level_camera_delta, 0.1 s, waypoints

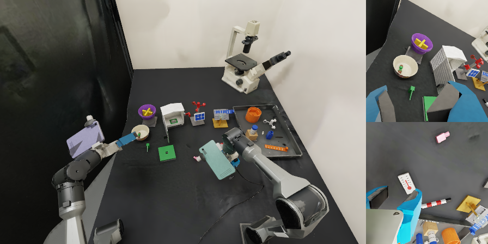R 225 778 422, 16 96 22, -40 -14 90, 61. L -262 589 444, 16 47 87, 88 -46 8, 126. Camera 858, -1 75 66, 100 1 0

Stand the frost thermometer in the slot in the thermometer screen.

R496511499497471483497 L500500500500500500501
